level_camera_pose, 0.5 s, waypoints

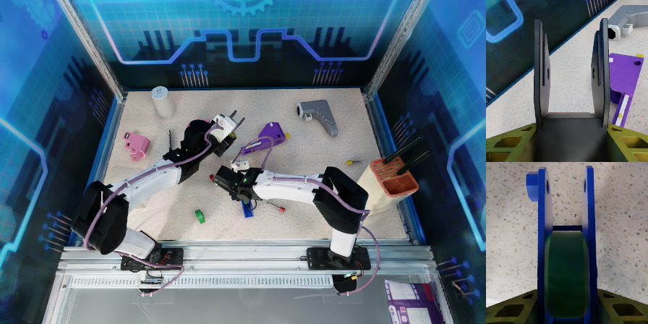R -13 889 397, -5 89 45, 98 -4 19, 33. L -66 745 546, 48 40 78, 73 31 -61, 40. Camera 951, -1 87 49, 100 2 0
R497722349495589545598496519033 L483686387548540578573531439040

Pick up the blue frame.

R496718350492588548598499518019 L483686387548540578573531439027
